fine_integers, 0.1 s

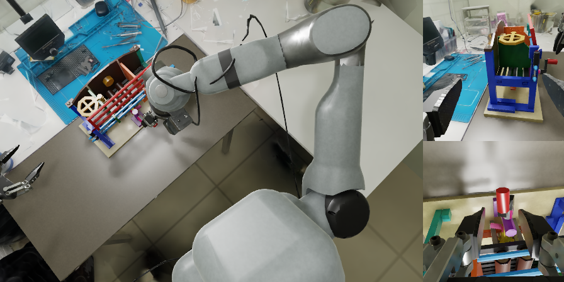R 465 -3 129, 26 19 -95, -20 97 14, 38. L 524 329 212, 40 -90 -17, -91 -41 0, 80. Camera 98 34 1074, 22 -14 -96, -55 -84 0
46543,-251,12864,-2524,28357,2429,3772,52444,32857,21197,16630,-10830,13991,7977

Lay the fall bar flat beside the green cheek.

46445,-239,13342,-2598,28302,2429,3816,52442,32856,21211,16631,-10820,14001,8074
